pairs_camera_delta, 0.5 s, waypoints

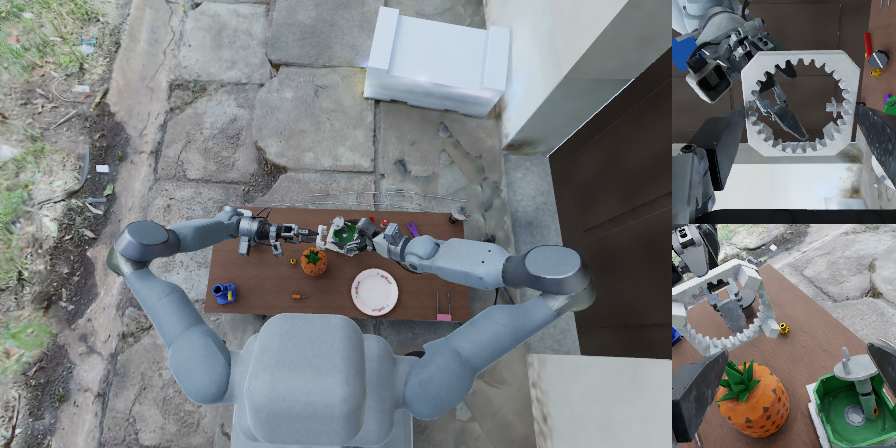R 12 25 1186, -77 -20 61, 53 -74 43, 91. L -61 42 1176, 99 12 -4, 0 32 95, 69. Camera 1529, 0 -31 -95

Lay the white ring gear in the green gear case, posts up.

R: position x=-3 y=+22 z=-10 rotation rx=+16.5 ry=-25.6 rz=-9.7 grip=+1 | L: position x=+0 y=+0 z=+0 grip=-11
